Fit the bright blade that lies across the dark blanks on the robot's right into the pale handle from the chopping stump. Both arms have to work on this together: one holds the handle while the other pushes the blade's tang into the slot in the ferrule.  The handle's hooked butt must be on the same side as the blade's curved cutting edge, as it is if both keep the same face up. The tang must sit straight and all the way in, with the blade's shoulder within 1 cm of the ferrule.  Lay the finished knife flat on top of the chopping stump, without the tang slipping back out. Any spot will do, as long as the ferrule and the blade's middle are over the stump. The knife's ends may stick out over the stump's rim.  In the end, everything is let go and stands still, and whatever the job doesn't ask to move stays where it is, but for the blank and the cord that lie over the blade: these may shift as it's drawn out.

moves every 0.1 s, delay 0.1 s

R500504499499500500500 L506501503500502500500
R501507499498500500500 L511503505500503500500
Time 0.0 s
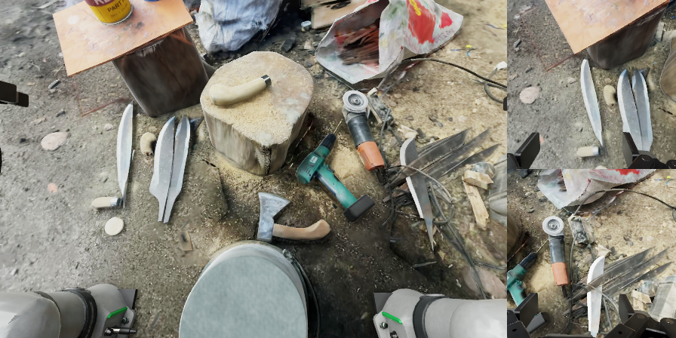C565 R614582318502588547600499499090e591539169 L394584321501588547600501496089e404539171

R502514497495500500494 L525506511500507500500
R503520496493500500494 L537508517500510500500
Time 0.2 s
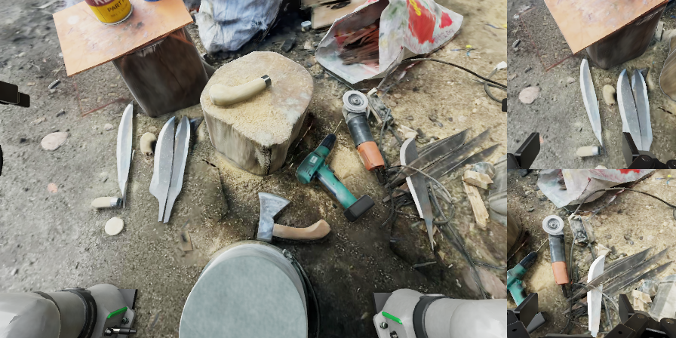C565 R614584317502589546600499499089e591539169 L395585322502589546600501494089e403538172

R504520496492500500494 L537507518500510500500
R505524495491501500500 L542508520499511500500
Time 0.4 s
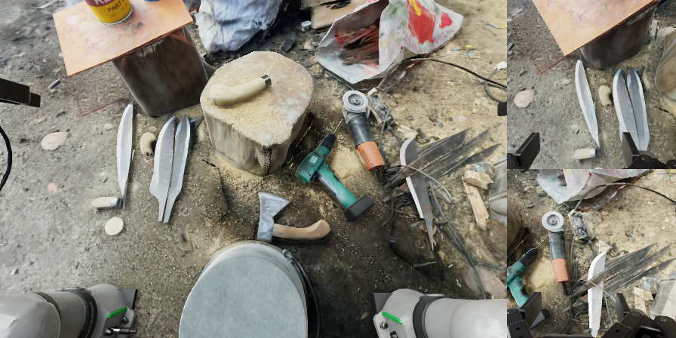C565 R614587317501590544600499499083e591538170 L400586324503589546599502489089e401537173

R507526494489501499500 L543509521499511500500
R508530493488501499500 L547508522499512499500
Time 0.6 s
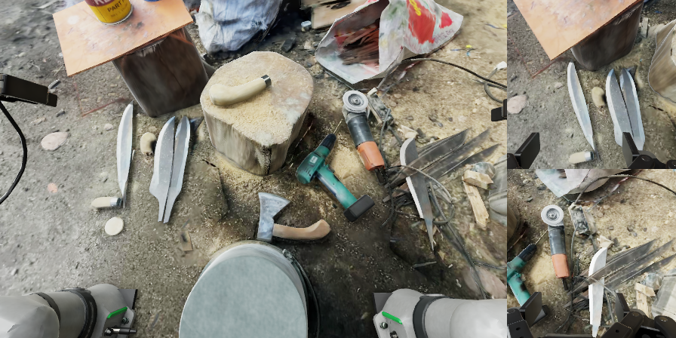C565 R614590316501592540600500499083e591536171 L406588326505589546599502484089e398534176

R509524494490501499500 L538505519499510499500
R510526494489501498495 L539504520499511499500
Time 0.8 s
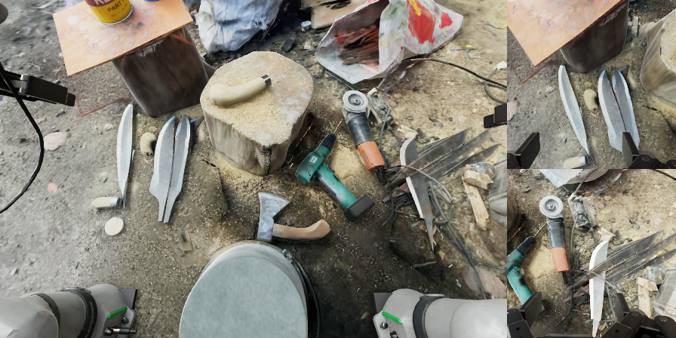C565 R614595315500593536600500499083e592534173 L412590328508589545598502479089e397532179

R511528493488501498495 L540503522499512499500
R511532492487501498495 L545504524499513500500
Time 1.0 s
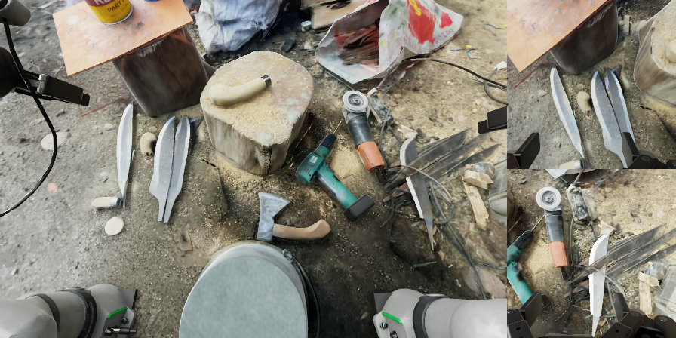C565 R614598315501595531600500499078e592532175 L416591330510589544597502474089e395529182

R510527493489501498500 L538503520499510500500
R510528493488501498500 L540504521499510500500
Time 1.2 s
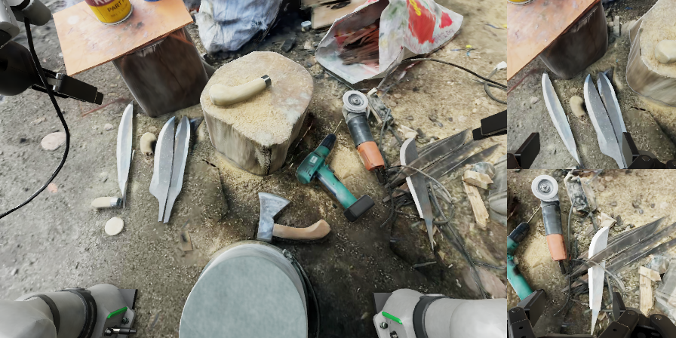C565 R615603314501597526600500499078e592529178 L422592333512589543595502469089e394526186

R510529493488501498500 L542504522499511499500
R511532492487501498500 L547504524499513499500
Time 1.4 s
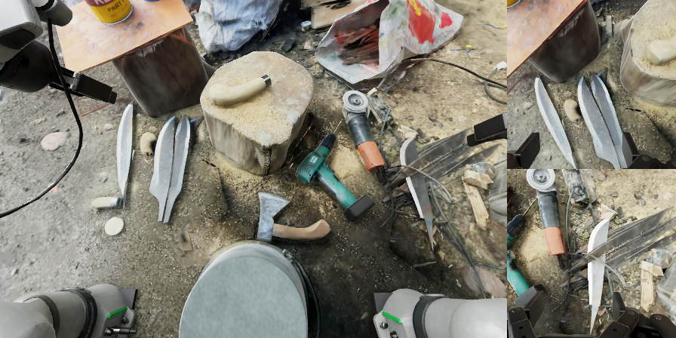C565 R615607313501598522600500499078e592527181 L427593335513590542594503465089e393523191

R510526493489501498500 L539503520499511499500
R510528493488501498494 L541504522499511499500
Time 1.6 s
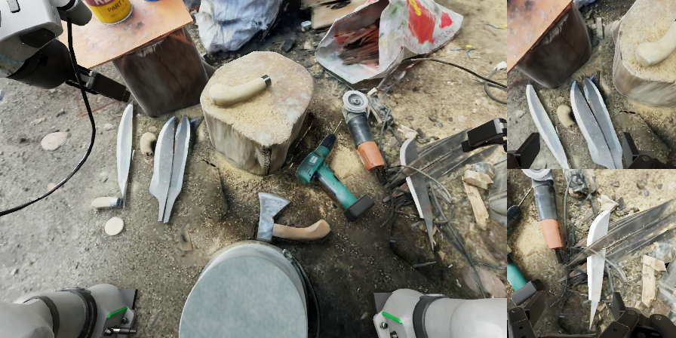C565 R616612312501599516600500499078e592524185 L433595337516590541591502459089e393521195

R511529493488501498494 L543504523499511499500
R511531493487501498494 L547505524499513499500
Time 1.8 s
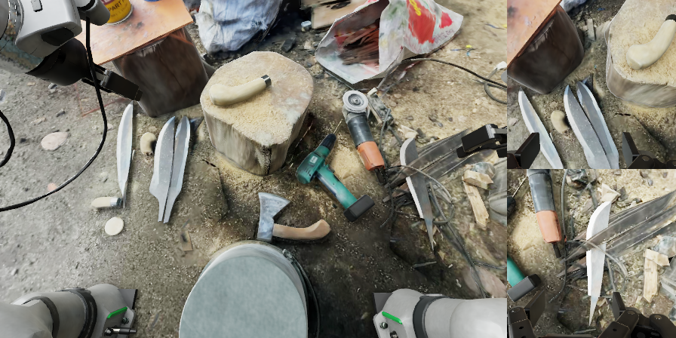C565 R616616311501599511600500499072e593522188 L438596340518590540589502455089e393518200

R510525495489501498500 L540503521499510499500
R511526496489501498500 L541504522499511499500
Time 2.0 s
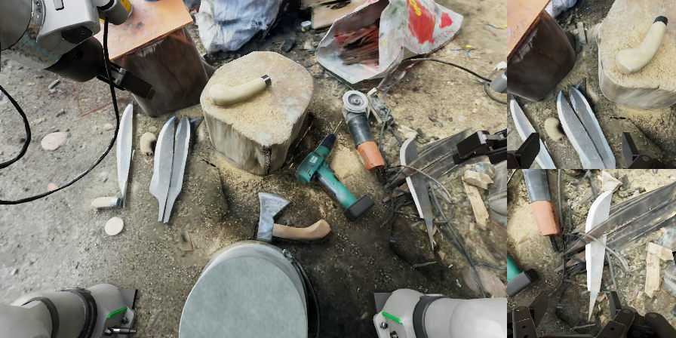C565 R616621309500600505600500499072e593520192 L444597342520590538586502450089e394516206

R511527497489501498500 L543505523499511499500
R512530498488501498500 L547505524500513499500
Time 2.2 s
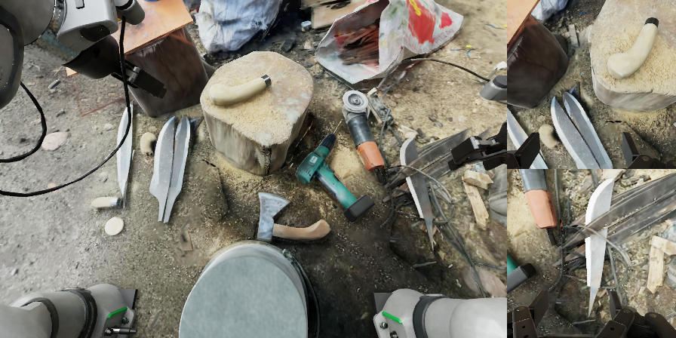C565 R617625307500600500600500499072e594518196 L449598344522591536584502446089e395514211

R512524500490501498500 L540504521500510499500
R512526500489502497494 L541505522499510499500
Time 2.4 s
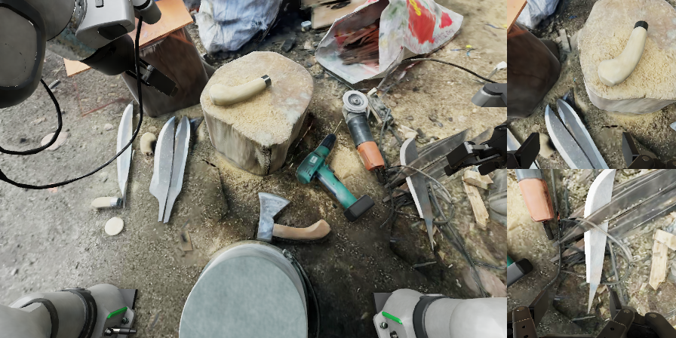C565 R617629306500600495600500499072e594516201 L455600347523591535581502441089e396513216

R512527500489502497494 L543505522499511499500
R512531499488502497495 L548505524499513499500
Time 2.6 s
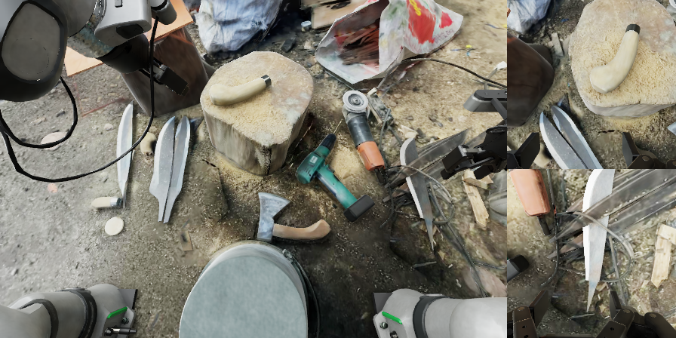C565 R618633305500599490600500499066e595514207 L459601349525591533578502437089e398512221

R511525501490501497500 L540504521500510499500
R511527501490501497500 L542505523500510499500
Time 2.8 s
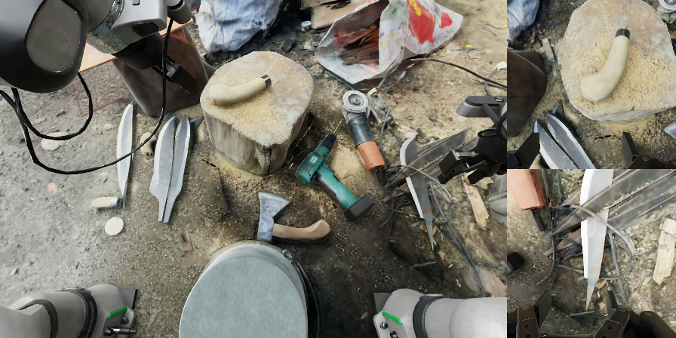C565 R618637304500599484600500499066e596512212 L465602351526591531574502433089e400511226

R511529501490501497500 L543506523500511499500
R510532500490501497500 L548506524499512498500
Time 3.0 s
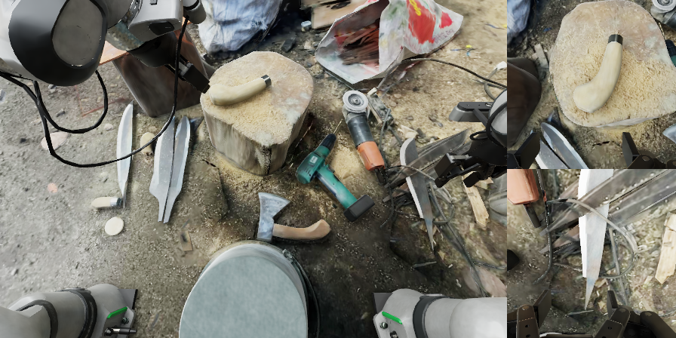C565 R619641304500598480600500499066e597511218 L470603354527591530571502430089e403511231

R510526501492501497500 L540504521499510498500
R509527502493501497500 L541507522499510499500
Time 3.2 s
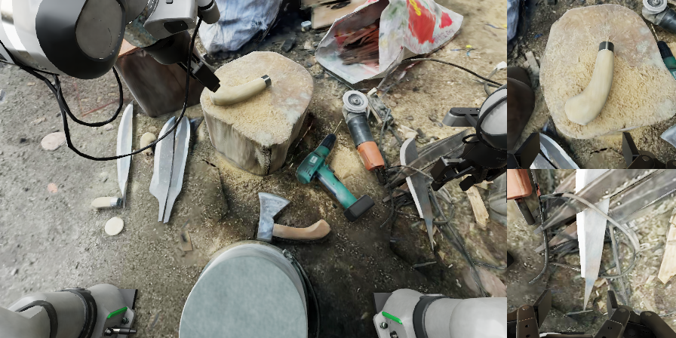C565 R619646303500597475600500499066e598511224 L476605356529591528567501426089e405511236

R509527503494501497500 L542509523499510499500
R509528502494501497500 L543510523499511499500
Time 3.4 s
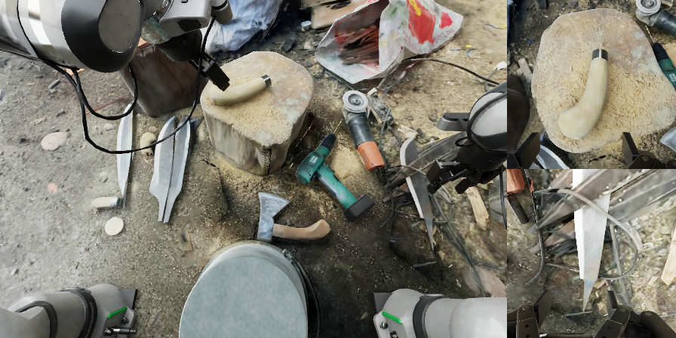C565 R620649303500596473600500499066e599510229 L481606358530592526564501423089e408511241

R508523502495501498500 L537508519499509498500
R508520503496501498500 L532509517500507498500
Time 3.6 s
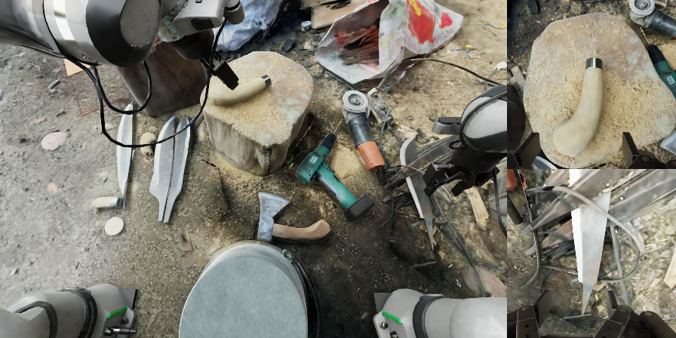C565 R620653302500595470600500499066e599510234 L486608361531592525560501420089e411512245

R507516504497501498500 L527509514500506498500
R507514504498501497500 L524508512500505498500
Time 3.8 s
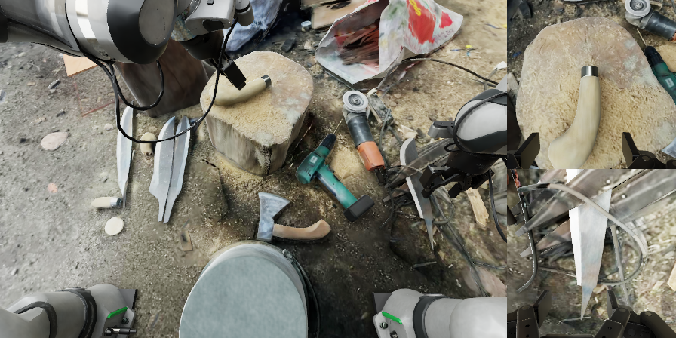C565 R620656302500595469600500498066e600511238 L489611363532592523558501418089e413513249

R506512503 L522506511500504498500
R506510503 L520505510500503498500
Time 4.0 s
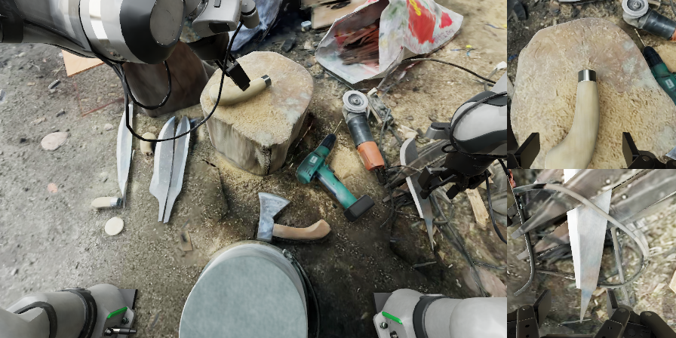C565 R621658303500595468600499498066e600511240 L491612363532592522556500417089e415513251

R505508503 L518503509501503498500
R505507503 L516503508501502498500
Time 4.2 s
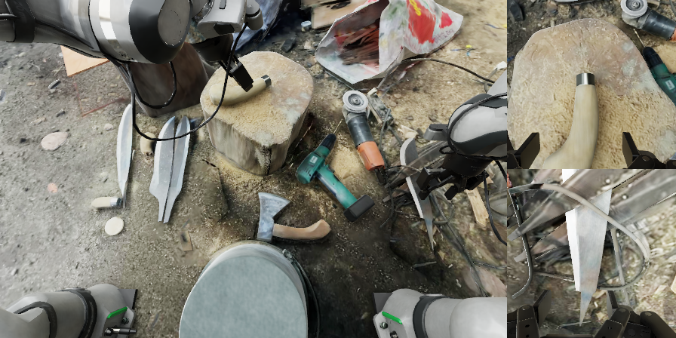C565 R621659302500595468600499498066e601511241 L493614364532592522555500417089e416514253

R505507503 L514503507
R505507503 L513504507
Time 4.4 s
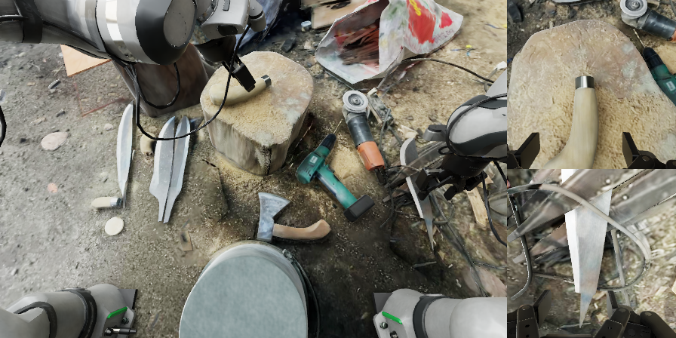C565 R621660303500595468600499498066e601511242 L494615365532592522555501417089e417514254

R505507502 L512504507
R505506502 L511502506
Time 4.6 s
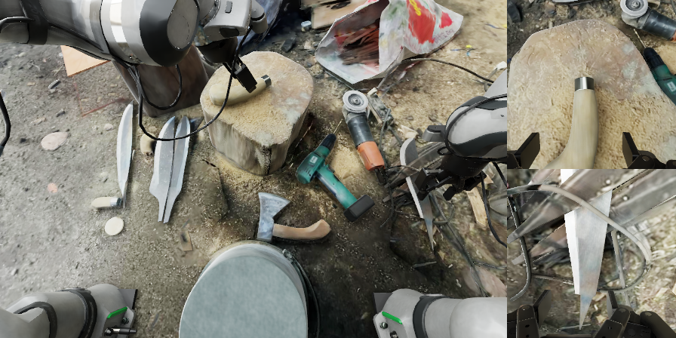C565 R621661303500595468600499498066e601511243 L494616365532592522555501417089e418514254

R505504502 L511500505
R505503502 L510498504
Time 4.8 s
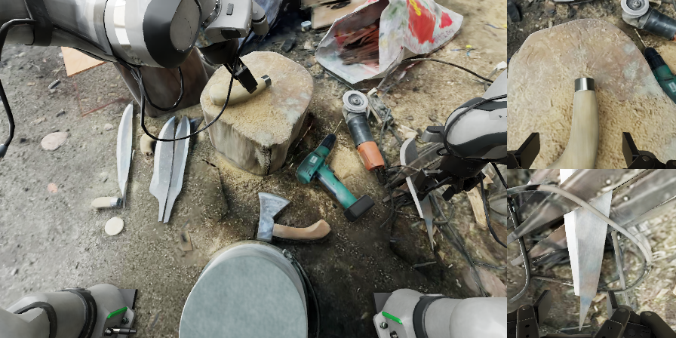C565 R621661303500595468600499498066e601511243 L495617366532592522555501417089e418515255

R505502502 L509496504
R505502502 L509496503
